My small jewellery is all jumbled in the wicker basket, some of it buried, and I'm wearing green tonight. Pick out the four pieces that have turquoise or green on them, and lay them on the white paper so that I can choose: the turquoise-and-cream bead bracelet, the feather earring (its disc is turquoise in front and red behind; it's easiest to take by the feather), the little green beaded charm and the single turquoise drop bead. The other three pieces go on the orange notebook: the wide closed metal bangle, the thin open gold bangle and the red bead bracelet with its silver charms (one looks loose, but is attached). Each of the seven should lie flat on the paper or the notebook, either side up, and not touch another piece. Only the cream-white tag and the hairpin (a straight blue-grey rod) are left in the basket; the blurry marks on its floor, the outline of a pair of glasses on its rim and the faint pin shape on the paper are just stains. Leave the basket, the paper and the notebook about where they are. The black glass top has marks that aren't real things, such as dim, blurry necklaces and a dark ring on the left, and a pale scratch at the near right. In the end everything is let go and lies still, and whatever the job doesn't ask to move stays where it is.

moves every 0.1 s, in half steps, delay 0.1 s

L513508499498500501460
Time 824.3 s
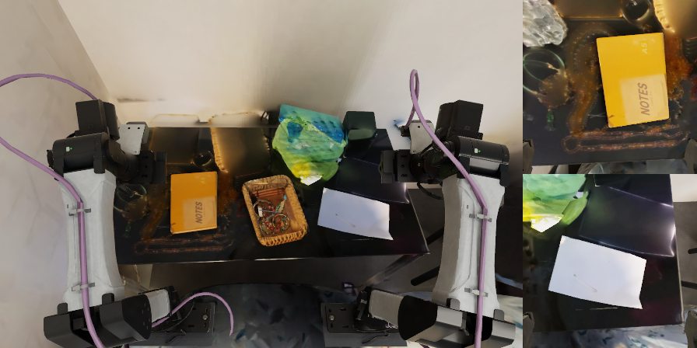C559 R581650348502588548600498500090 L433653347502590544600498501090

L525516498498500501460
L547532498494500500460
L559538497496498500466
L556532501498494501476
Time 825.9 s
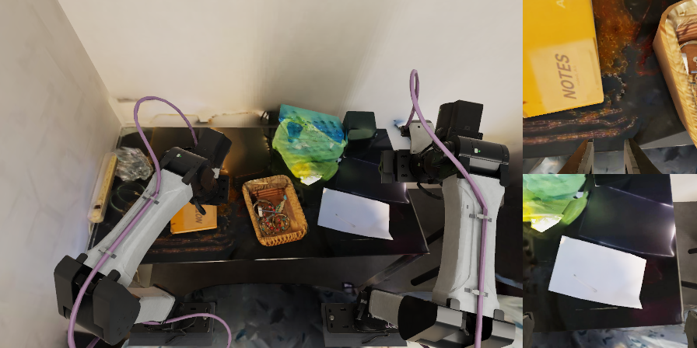C559 R581650348502588548600498500090 L471679343502596526600499496018

L551536509498490501500
L565546506496492502500
L547538505496494502500
L545536505496492502500
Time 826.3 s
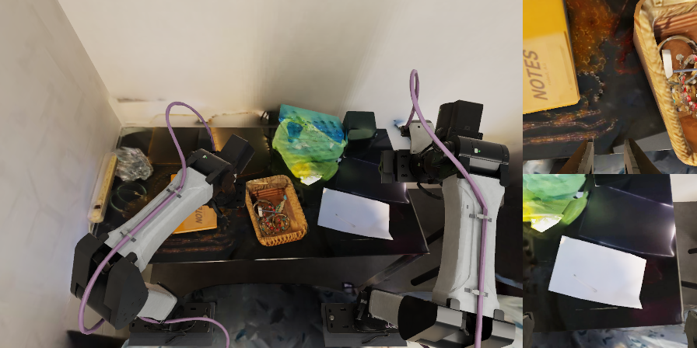C559 R581650348502588548600498500090 L480685343502597523600499496018

L552538505496492502500
L564548504494492502500
L550532506498494501500
L552524511500492500500
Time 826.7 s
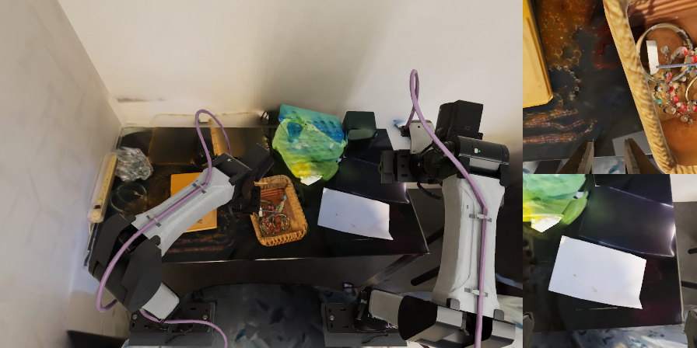C559 R581650348502588548600498500090 L488693342500598517600501497018

L561522512501492497500
L574530511497494499500
L556526505
L548522506499494498500
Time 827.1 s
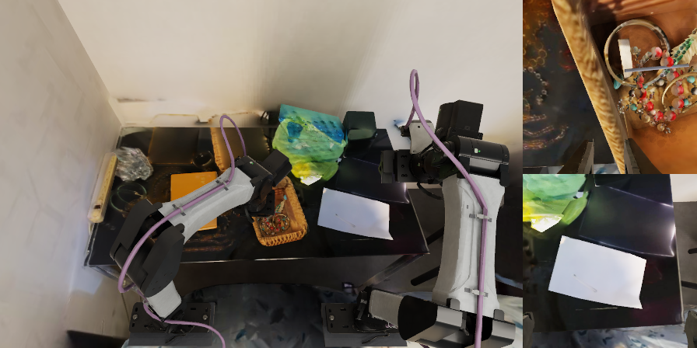C559 R581650348502588548600498500090 L497698342499599515600502498018

L541516505499494498500
L543518504
L540520503497496499500
L533516502
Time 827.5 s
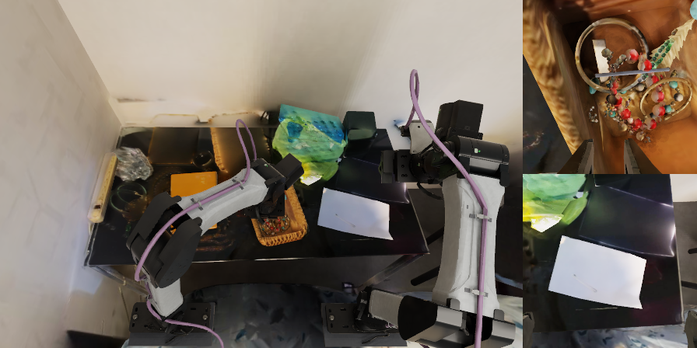C559 R581650348502588548600498500090 L503702342498599514600502499018

L529510503
L520504503
L518506501497498499500
L516510502
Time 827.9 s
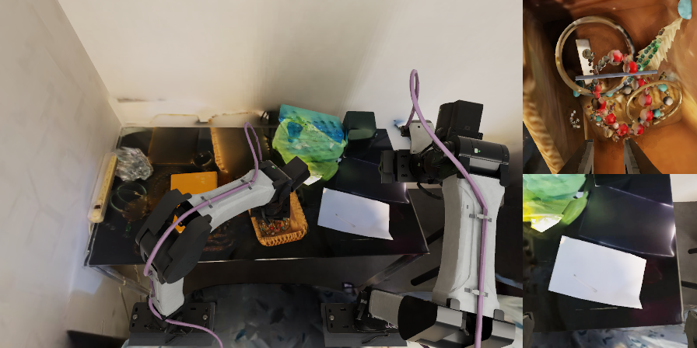C559 R581650348502588548600498500090 L506704342498599514600502499018

L518514501
L519516499
L517510500
L513504501
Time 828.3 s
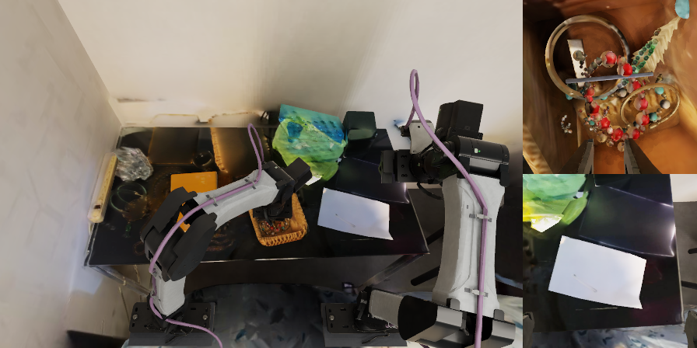C559 R581650348502588548600498500090 L508706342498599513600502499018

L509500501
L509500501
L507500501
L507500501
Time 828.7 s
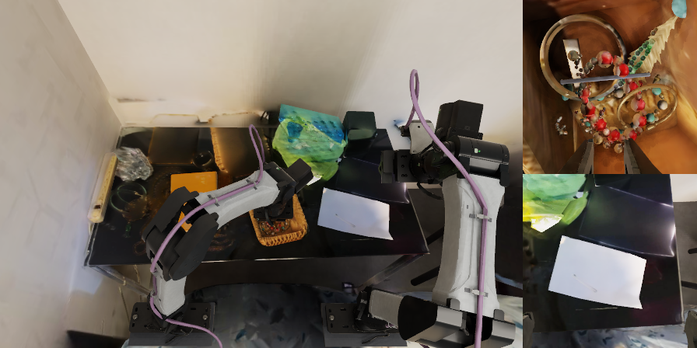C559 R581650348502588548600498500090 L508706342498599513600502499018

L506500500
hold
hold
hold
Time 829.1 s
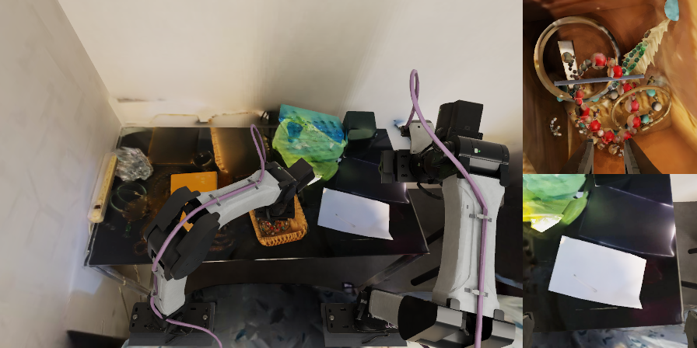C559 R581650348502588548600498500090 L510706343499599513600501500018

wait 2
L498512501498508501500
L502524504498518501500
L503536507500526500500
L504544509500532500500
L500546506500524500500
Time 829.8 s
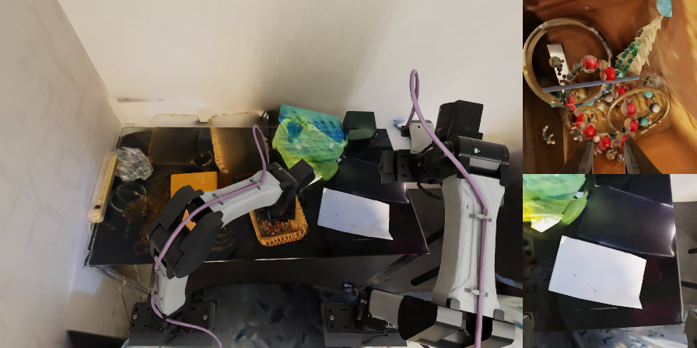C559 R581650348502588548600498500090 L510709343500599512600501493018

L500542504500516500500
L498530505502510499500
L495526504502506499500
L495524504
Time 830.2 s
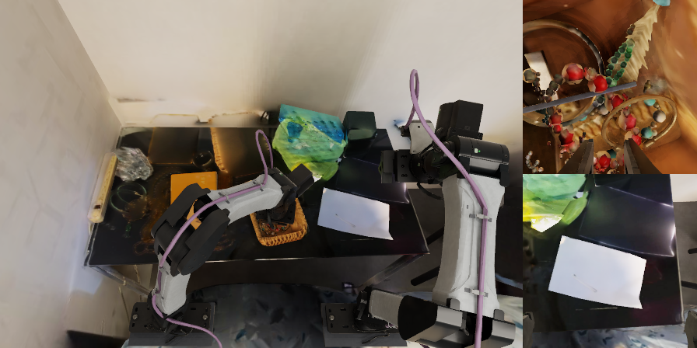C559 R581650348502588548600498500090 L511714343501599512599501486018

L493526503
L493528503
L492528501
L493524503
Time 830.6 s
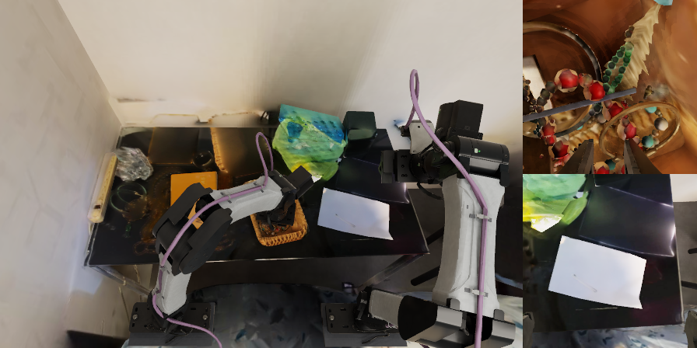C559 R581650348502588548600498500090 L511717343501599512599501485018

L492518501
L493514503
L492512501
L492512501
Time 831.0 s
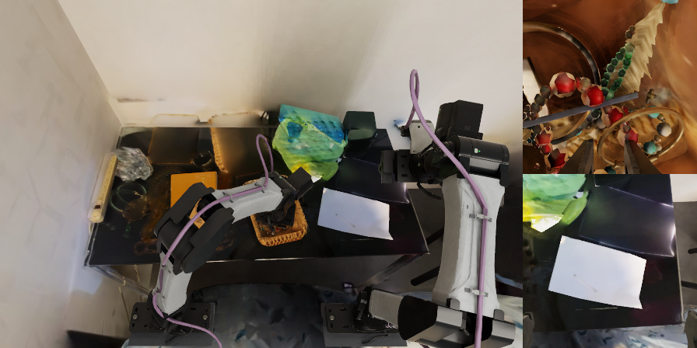C559 R581650348502588548600498500090 L511718343501599512599501485018

L492512501
L492512501
L492510501
L493510499
L493508499
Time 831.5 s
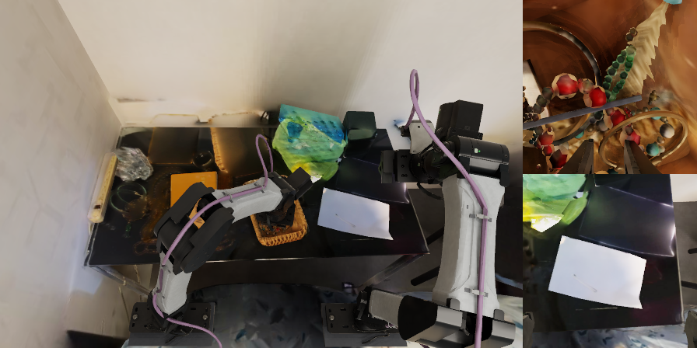C559 R581650348502588548600498500090 L511718343501599512599501484018

L493508499
L495508498
L495508498
L495508498
L495508498
L495508498
L495508498
L495508498
L495508498
L495508498498500501483
L495506498498500501483
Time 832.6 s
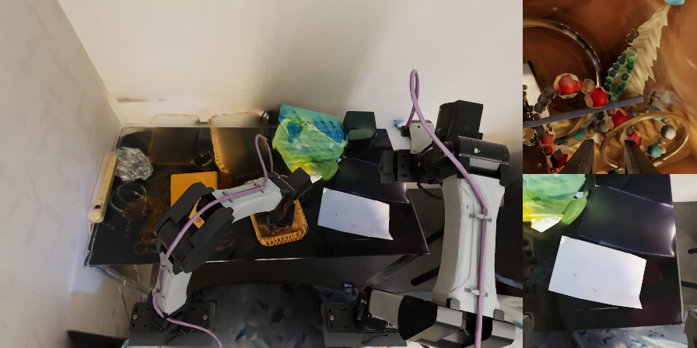C559 R581650348502588548600498500090 L511719344501599512599501484012

L497504499500500500495
hold
hold
hold
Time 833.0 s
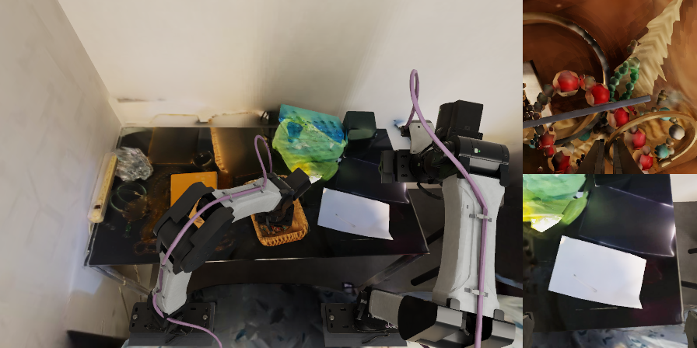C559 R581650348502588548600498500090 L511719343501599512599501484005

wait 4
L498498501
L497496503
L496490510
L495484515
L494470517
L496454521
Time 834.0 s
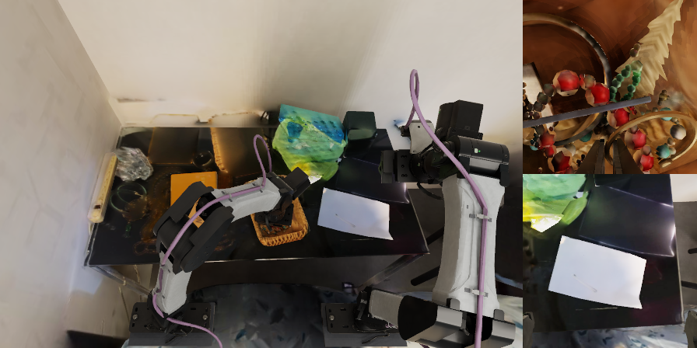C559 R581650348502588548600498500090 L510719344502599512599500484005

L499430518
L501410513
L500398504
L496388502
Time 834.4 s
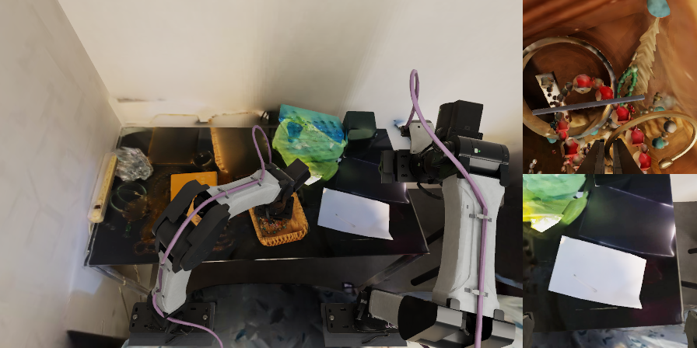C559 R581650348502588548600498500090 L510713347501599511599501484005

L495398498
L495410498
L492434497
L492450497
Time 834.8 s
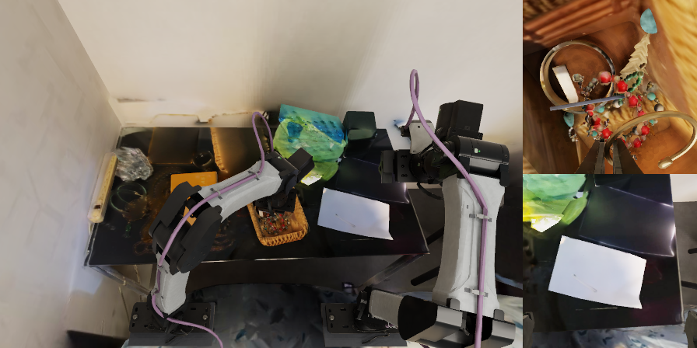C559 R581650348502588548600498500090 L511704347500599511599501484005

L496456500
L499456503505500496496
L502456506505500496496
L503456507506500493496
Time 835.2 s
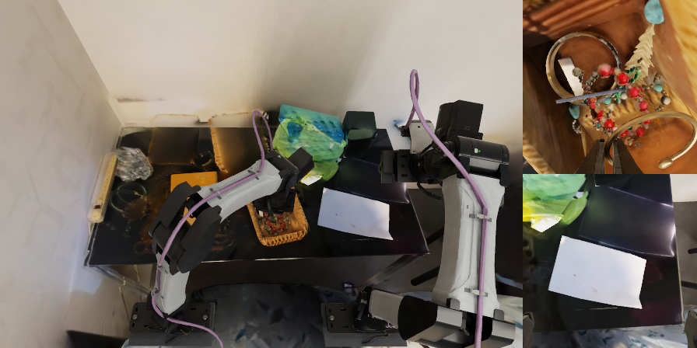C559 R581650348502588548600498500090 L510703346499600509599503484005

L503462507506500493496
L501474502
L500490500
hold
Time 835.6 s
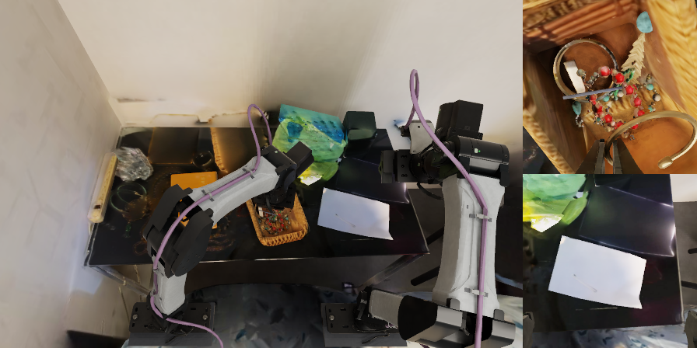C559 R581650348502588548600498500090 L510697347502599512599500484005

L501506497
L502506499
L502504499
L502504499
L502504499
L502504499
L502504499
L502504499
L500504500
L486504502498498501496
L472504505497494499496
L443504508495490498496
L420500511492486497496
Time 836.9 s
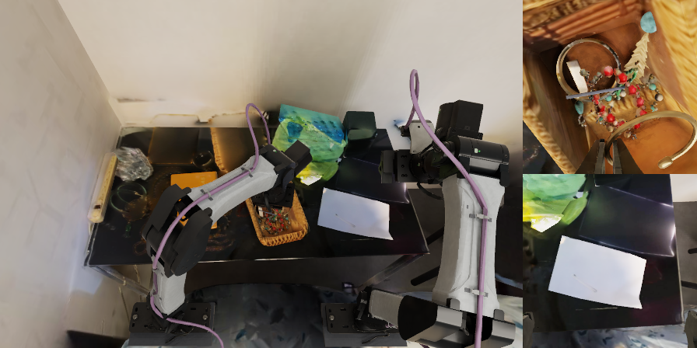C559 R581650348502588548600498500090 L508698347501599510599500486005

L424490509493486494496
L424484509494488491496
L422488504493488492496
L415494502491488493496
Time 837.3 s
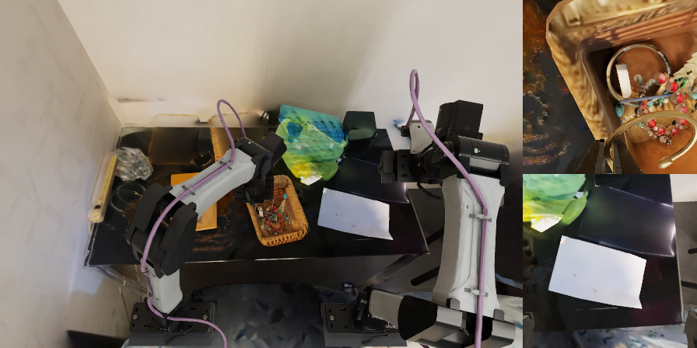C559 R581650348502588548600498500090 L495698351503600507600498495004

L411494504489486494496
L412494501489488494496
L415494498489488494496
L414496496489490494496
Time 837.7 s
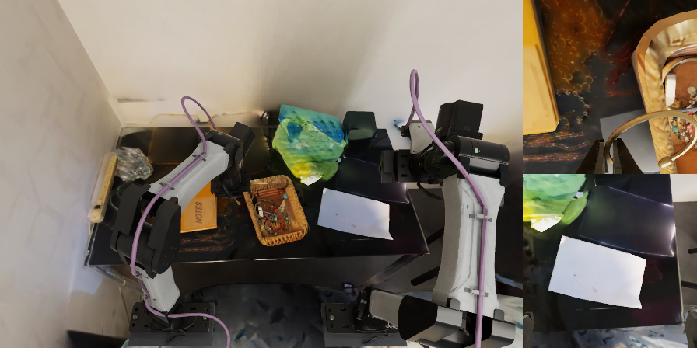C559 R581650348502588548600498500090 L480697354505600503600495506004

L414498496488490492496
L416500495488490492496
L418508494486490493496
L420514494486490493496
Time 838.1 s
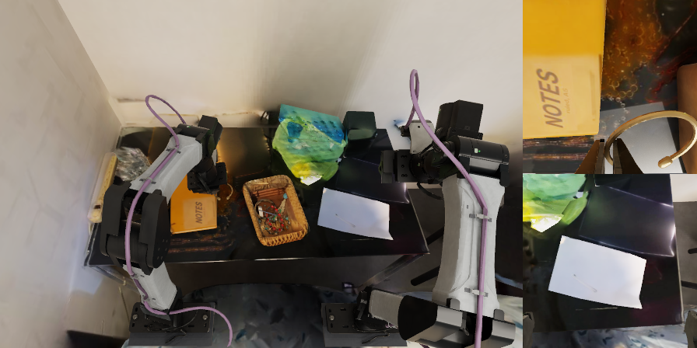C559 R581650348502588548600498500090 L465697357508600500598492516004

L422520495486490493496
L423528497484490493496
L424534499484490492496
L425534502484490492496
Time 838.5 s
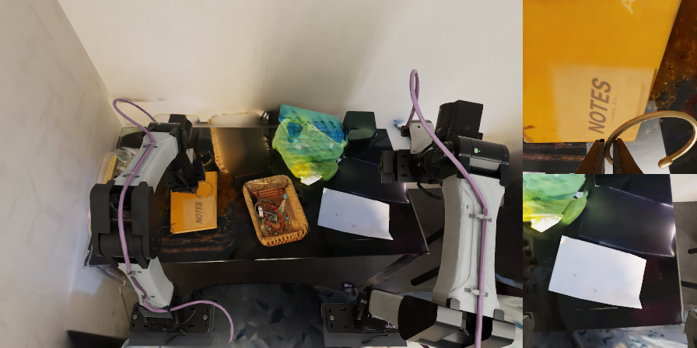C559 R581650348502588548600498500090 L451700358511599496596490525004

L427536506486490493496
L434538507488490492496
L443538504490492491496
L462542502493494492496
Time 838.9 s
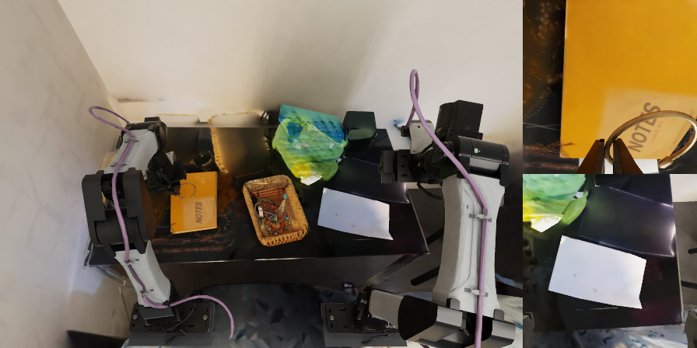C559 R581650348502588548600498500090 L437705359515598491593489534004

L479540502496498495496
L493540503
L496538500496500495496
L498538494494500496496
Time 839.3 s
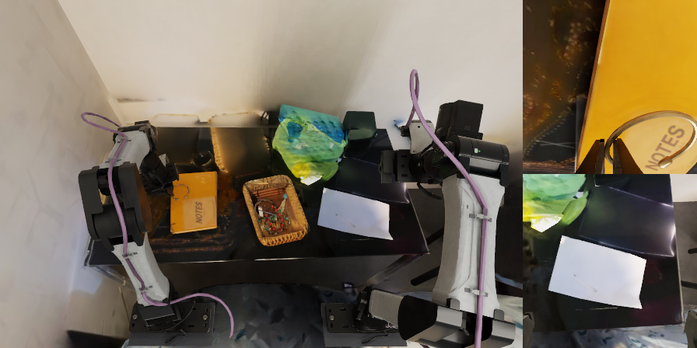C559 R581650348502588548600498500090 L433710361516598490593488536004

L499534492494500496496
L500530489494500496496
L502530488494500496496
L502532488494498496496
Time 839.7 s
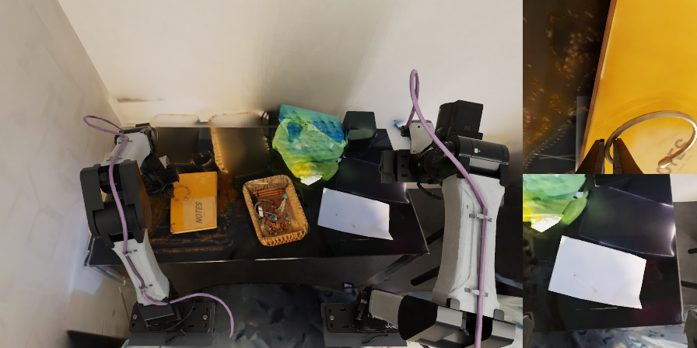C559 R581650348502588548600498500090 L432713361516598490593488536004

L504534488494498496496
L504528488494498496496
L504522488494498496496
L504518488494498496496
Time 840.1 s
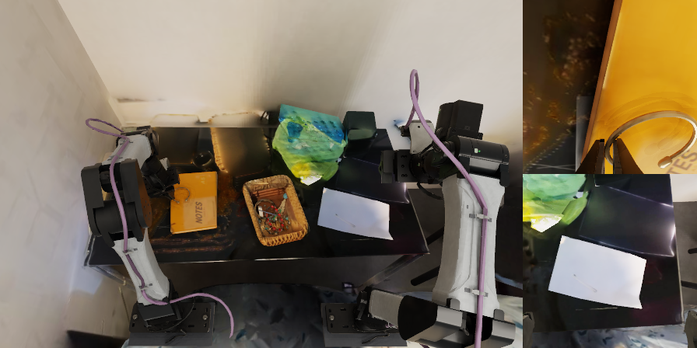C559 R581650348502588548600498500090 L432716361516598490593488536004

L504516488494498496496
L504514488495500498496
L501508493
hold
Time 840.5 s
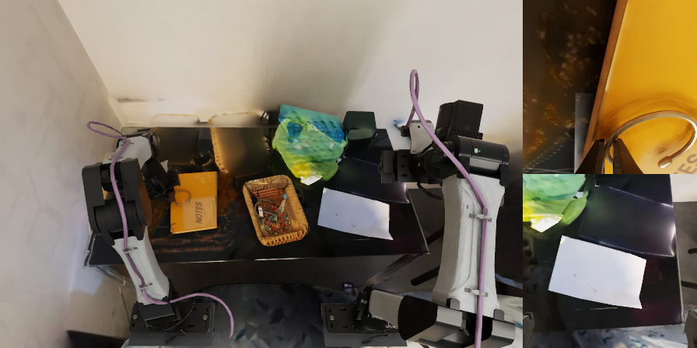C559 R581650348502588548600498500090 L432718360518598488592488536004

hold
hold
L500500500500500500514
L500500500500500500511
L500500500500500500508
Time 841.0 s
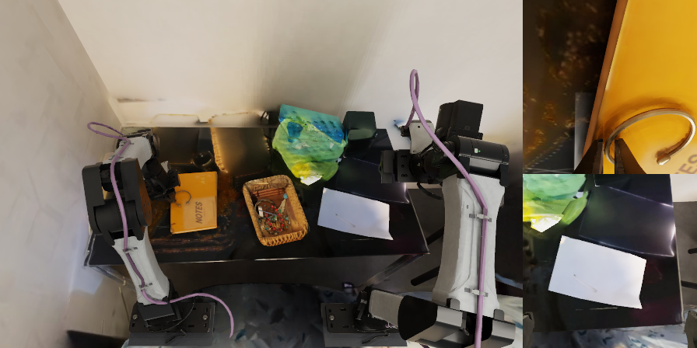C559 R581650348502588548600498500090 L433718360518598488592488537011

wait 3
L500490500
L500482500
L508466499502508499505
L517448500504514498505
